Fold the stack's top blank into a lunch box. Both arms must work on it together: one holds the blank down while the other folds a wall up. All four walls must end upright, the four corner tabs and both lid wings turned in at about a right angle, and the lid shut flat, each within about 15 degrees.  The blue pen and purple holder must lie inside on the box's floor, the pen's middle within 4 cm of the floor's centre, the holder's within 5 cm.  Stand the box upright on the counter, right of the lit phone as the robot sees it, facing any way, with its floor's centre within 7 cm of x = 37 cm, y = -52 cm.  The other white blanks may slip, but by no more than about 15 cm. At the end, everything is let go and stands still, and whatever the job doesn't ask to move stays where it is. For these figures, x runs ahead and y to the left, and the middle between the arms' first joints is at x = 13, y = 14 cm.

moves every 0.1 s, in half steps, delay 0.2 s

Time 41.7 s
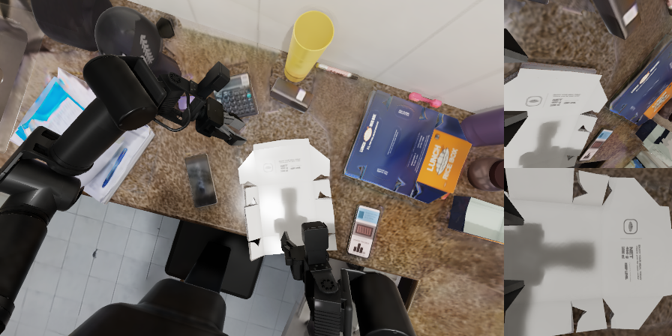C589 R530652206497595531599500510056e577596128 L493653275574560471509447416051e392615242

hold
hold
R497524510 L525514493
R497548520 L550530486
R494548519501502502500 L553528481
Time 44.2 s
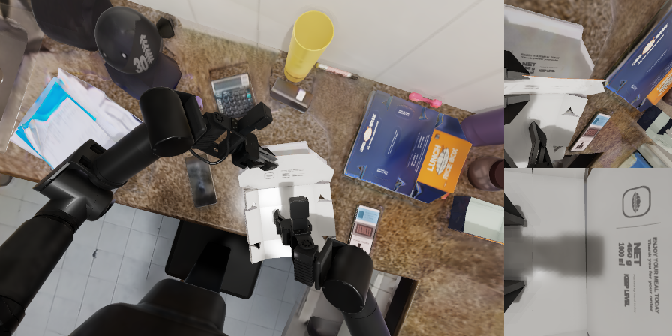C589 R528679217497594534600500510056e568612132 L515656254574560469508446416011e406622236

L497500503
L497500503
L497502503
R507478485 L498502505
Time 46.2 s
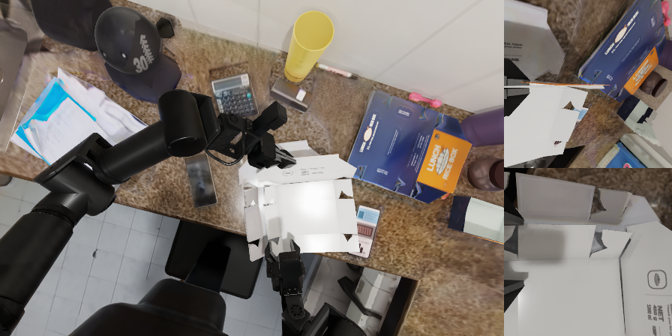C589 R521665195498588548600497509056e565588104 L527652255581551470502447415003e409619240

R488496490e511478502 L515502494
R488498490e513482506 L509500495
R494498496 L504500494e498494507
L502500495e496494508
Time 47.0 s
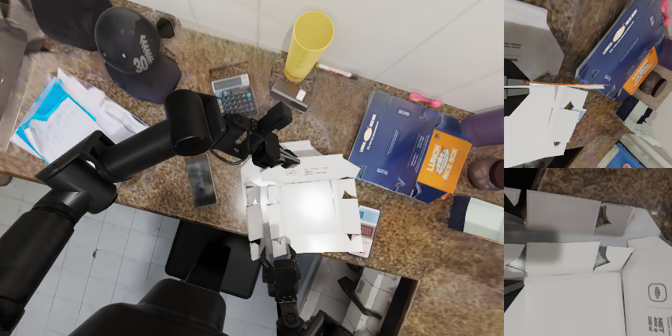C589 R518665192497587549600498509056e566584104 L530653255581551470502447415003e411618241

R505518496
R512538491
R513552484
R513550484
R540510494e522462509
R566474501e529428502
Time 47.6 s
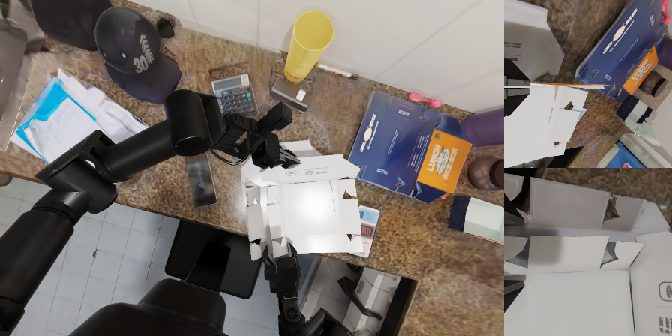C589 R520672191497586550600497509056e566583104 L530653254581551470501447415003e411618241

R570472506
R558490500
R520492525
R488486549
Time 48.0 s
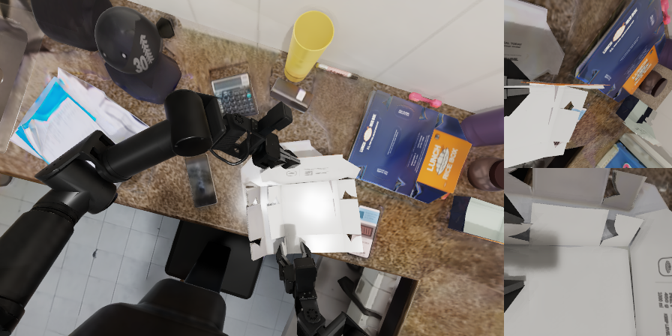C589 R529669192497587550599498510056e569575104 L530653254581551470501447415003e411618241

R468476569
R461480574504496501500
R458488573
R460494572
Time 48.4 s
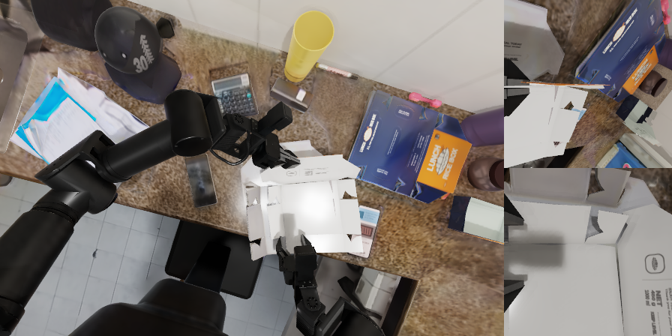C589 R528667200498588548600498508056e574583112 L530653254581551470501447415003e411618241

R465494579
R467494584
R469494584
R477500583
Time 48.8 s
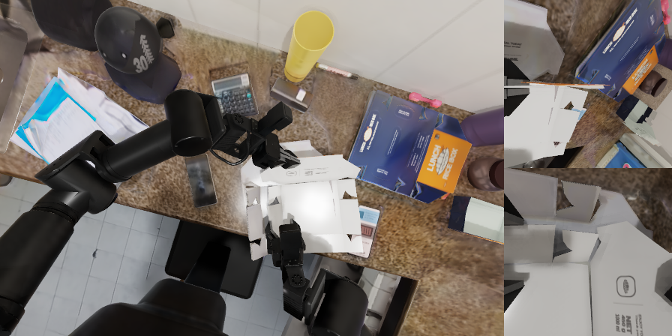C589 R520667212497588548599498510056e573599125 L530653254581551470501447415003e411618241

R486506584
R491508576
R498526552
R503548533
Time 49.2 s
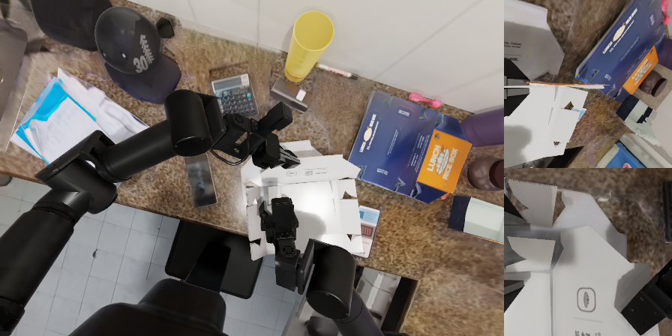C589 R517668227497587549599498510056e567614137 L530653254581551470501447415003e411618241

R529522515
R551484507
R555472510
R543486508
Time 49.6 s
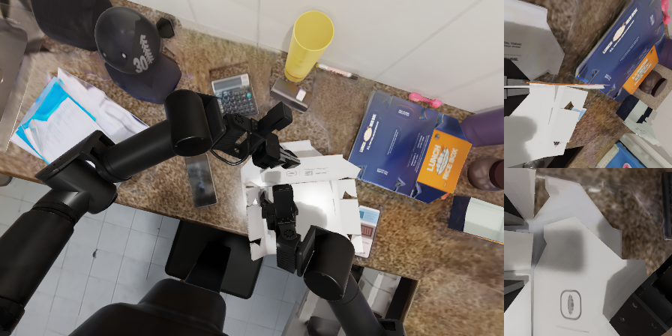C589 R519672233496587549599499510056e566617141 L530653254581551470501447415003e411618241

R537496503
R526468473
R508438442
R523450459500498506500
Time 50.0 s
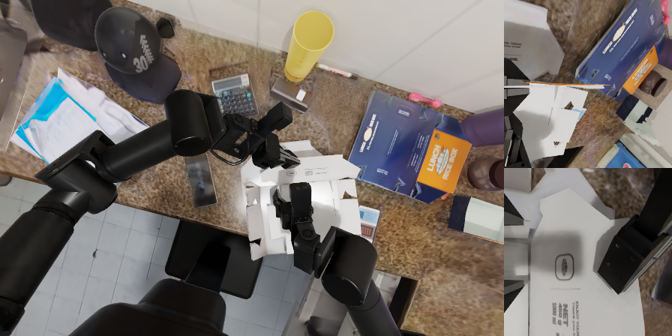C589 R528668233497587550599498510056e572610139 L530653254581551470501447415003e411618241

R558476489498498511500
R575488507497502510500
R574492511497504510500
R575496513498502511500
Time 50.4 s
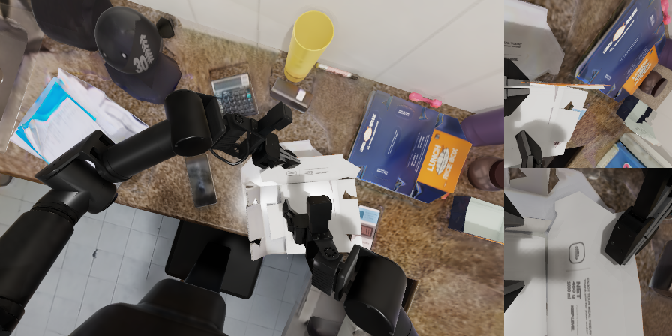C589 R534660228490586549599504511056e578598133 L530653254581551470501447415003e411618241

R580496515498502511500
R555498510498502507500
R555496510498502507500
R562496511498500511500
